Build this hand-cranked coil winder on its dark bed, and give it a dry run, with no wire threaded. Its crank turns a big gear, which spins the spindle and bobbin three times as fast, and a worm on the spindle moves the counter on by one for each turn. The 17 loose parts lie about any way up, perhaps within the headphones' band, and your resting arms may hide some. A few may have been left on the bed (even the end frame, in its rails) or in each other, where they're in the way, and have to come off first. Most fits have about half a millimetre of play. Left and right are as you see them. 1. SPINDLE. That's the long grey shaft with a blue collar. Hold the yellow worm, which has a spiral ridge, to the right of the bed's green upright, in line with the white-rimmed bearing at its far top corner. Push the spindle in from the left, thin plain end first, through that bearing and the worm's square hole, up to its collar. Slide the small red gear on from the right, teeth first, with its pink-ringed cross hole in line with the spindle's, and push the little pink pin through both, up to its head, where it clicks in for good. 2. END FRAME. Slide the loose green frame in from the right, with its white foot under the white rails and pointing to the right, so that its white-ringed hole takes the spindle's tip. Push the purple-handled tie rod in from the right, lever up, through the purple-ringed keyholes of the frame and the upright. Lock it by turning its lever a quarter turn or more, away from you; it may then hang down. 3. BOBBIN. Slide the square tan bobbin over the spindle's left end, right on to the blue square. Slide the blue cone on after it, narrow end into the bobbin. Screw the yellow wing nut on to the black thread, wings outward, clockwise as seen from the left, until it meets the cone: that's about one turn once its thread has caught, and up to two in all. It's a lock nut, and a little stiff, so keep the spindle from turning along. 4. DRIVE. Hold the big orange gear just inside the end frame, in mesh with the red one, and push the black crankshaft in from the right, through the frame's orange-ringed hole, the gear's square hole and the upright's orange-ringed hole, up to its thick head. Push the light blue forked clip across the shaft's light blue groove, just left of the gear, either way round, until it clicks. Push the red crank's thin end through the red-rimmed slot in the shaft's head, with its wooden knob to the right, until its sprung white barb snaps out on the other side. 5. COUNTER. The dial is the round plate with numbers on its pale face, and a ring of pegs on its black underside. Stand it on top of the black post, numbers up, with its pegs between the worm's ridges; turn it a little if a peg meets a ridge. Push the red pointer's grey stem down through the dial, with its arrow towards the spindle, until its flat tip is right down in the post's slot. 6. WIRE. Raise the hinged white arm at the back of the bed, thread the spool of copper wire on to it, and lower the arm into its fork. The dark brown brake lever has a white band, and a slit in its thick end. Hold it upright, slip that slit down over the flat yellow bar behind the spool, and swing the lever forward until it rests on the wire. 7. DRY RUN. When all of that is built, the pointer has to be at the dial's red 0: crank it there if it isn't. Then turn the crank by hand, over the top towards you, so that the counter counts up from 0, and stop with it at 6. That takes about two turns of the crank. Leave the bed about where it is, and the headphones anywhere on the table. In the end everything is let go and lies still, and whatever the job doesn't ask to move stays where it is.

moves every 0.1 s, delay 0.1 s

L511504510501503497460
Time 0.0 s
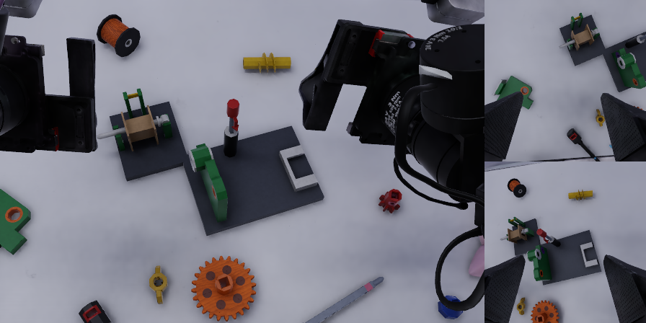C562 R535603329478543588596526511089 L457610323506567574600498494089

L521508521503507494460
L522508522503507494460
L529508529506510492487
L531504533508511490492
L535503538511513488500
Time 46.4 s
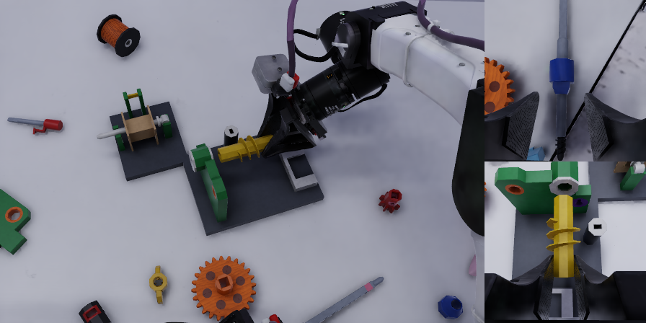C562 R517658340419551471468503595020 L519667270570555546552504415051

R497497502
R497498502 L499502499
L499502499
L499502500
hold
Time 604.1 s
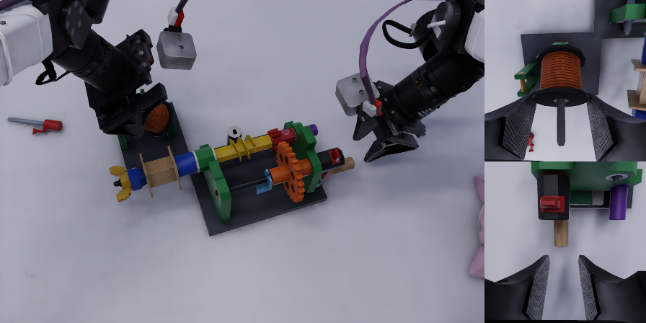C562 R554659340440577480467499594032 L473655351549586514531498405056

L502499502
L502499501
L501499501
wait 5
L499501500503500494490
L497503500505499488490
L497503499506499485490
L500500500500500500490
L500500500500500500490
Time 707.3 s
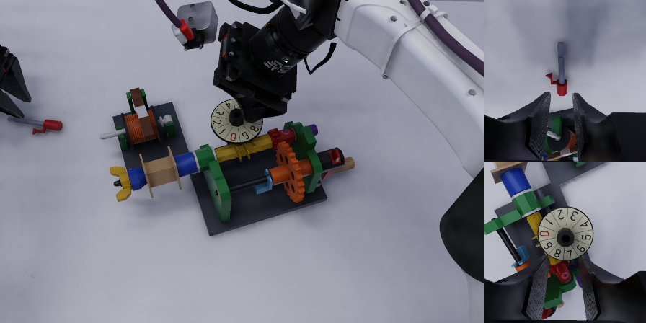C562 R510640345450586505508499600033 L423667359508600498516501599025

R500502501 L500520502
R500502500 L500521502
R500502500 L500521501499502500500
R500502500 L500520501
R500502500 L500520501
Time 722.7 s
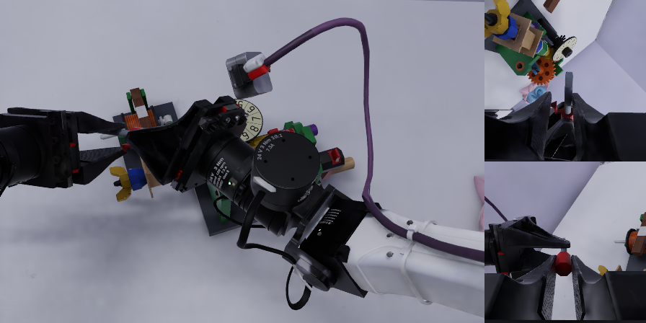C562 R477620324424501565551563558015 L470627325543566561494435575023

R479530510506512482490 L484478477504507505500
R493534512502511483490 L485481480506512509500
R504538513498509485490 L483483481508517514500
R508539512497507486490 L476484485510516518500
R506531508497504489490 L464490488510512523500
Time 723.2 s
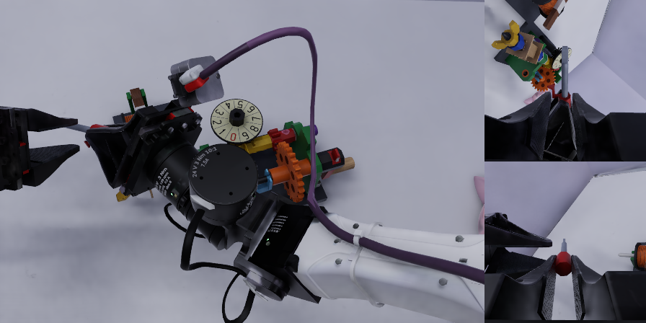C562 R468621325430501571561554559015 L458621322535568565501431572024

R504524506498503492490 L458496488509510527500
R503520505498502494490 L457498485507511529500
R502514504498501496490 L456498484506511530500
R502506502 L455497482505510531500
R502500501 L455498479503510532500
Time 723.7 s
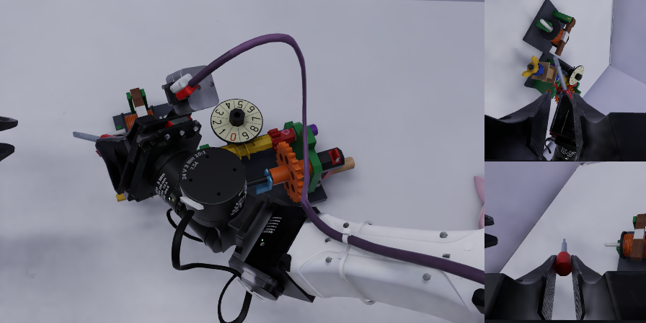C562 R469628326432509573567550556015 L442618320520569569526428564024

R501497501 L455498476501510532500
R500497500 L455497474500510532500
R500497499 L468499480499509525500
R499497499 L470499477497509524500
R499497499 L469499475496510525500
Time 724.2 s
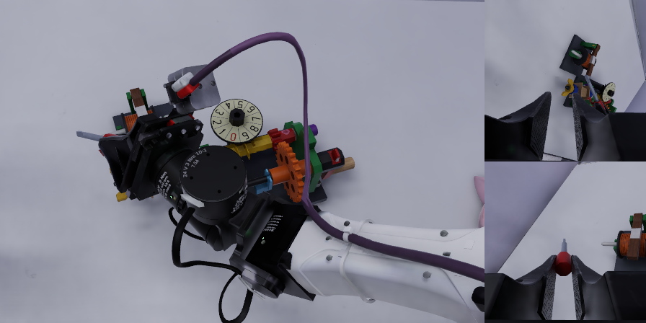C562 R469628326433509574567549555015 L426616314502571570551439561024

R499497499 L473498479497507520500
R500497499 L471497476496508522500
R500497499 L472496472494509524500
R500497499 L476497477495507520500
R500497499 L474495473494508521500
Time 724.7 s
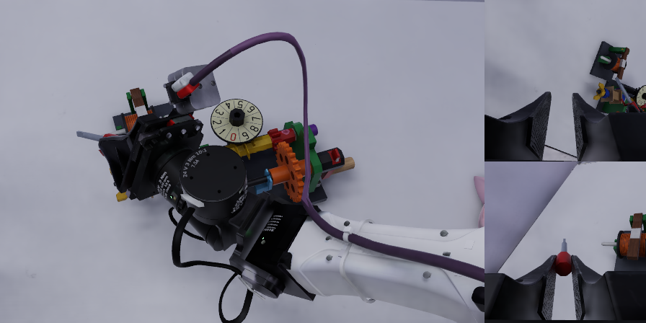C562 R469628326433509574567549555015 L415615306489574567567455560024

R500498500 L474496469492509522500
R500498500 L479496474493508518500
R500498499 L479495470491509520500
R500498500 L479495467489510521500
R500498500 L482496472490508518500
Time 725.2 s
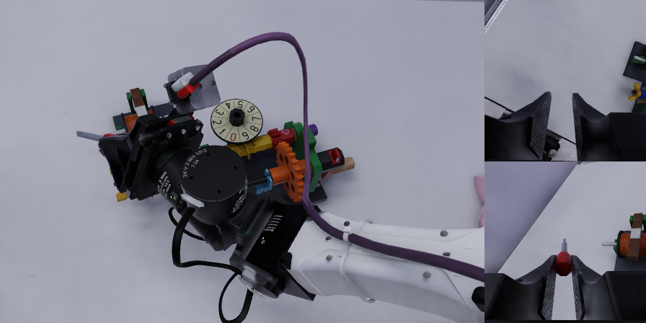C562 R469628326433509574567549555015 L406613297478575563578475558024

L483495471489508518500
L485495470488509517500
L495500487494504508506
L505505507501499499506
L519511526507496489505
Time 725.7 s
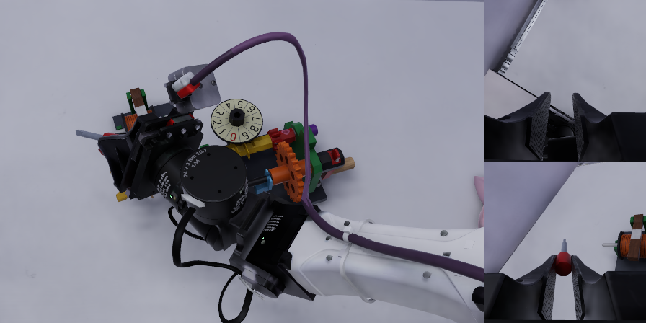C562 R469628327433509574567550555015 L400611289468576556583494556027

L525515536511492483500
L517513530510490485500
L518511531511488484500
L520509533512487483500
L518509529510489485500
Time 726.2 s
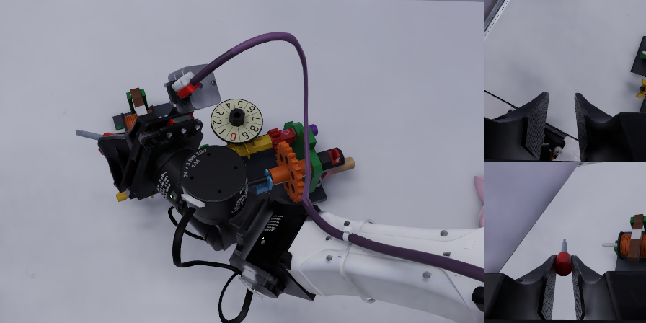C562 R469628327433509574567550555015 L409614298478576561578476558029

L522509530510489483500
L524508531510488481500
L520508527508489484500
L526509528508490482500
L528508528508488481500
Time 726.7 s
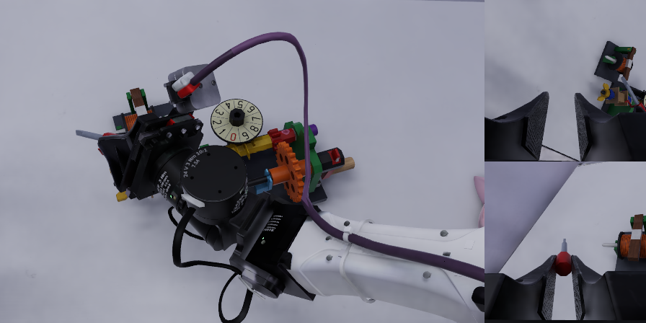C562 R469628327433509574567550555015 L420617307487574566565456562029

L524508524507490484500
L528508523507490481500
L529507524507488479500
L524507520505490483500
L531507520505491481500
